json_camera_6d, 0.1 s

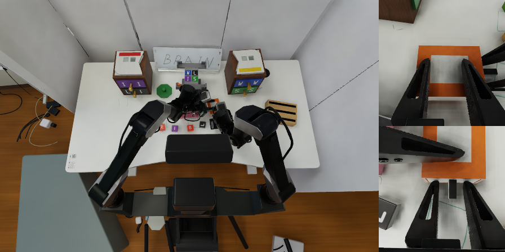R 136 -50 1026, -17 -44 88, 97 -22 8, 31. L 118 -106 1026, 88 -7 47, 24 92 -30, 39. Camera 983, 0 -32 -95
{"right": {"position": [0.136, -0.050, 1.026], "rotation": [-0.157, -0.871, -0.465, 0.972, -0.219, 0.082], "gripper": 0.031}, "left": {"position": [0.118, -0.106, 1.026], "rotation": [0.409, -0.376, -0.831, 0.236, 0.924, -0.302], "gripper": 0.039}}

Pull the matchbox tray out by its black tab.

{"right": {"position": [0.138, -0.048, 1.030], "rotation": [-0.161, -0.877, -0.454, 0.973, -0.219, 0.078], "gripper": 0.030}, "left": {"position": [0.117, -0.101, 1.039], "rotation": [0.418, -0.382, -0.824, 0.237, 0.922, -0.307], "gripper": 0.040}}
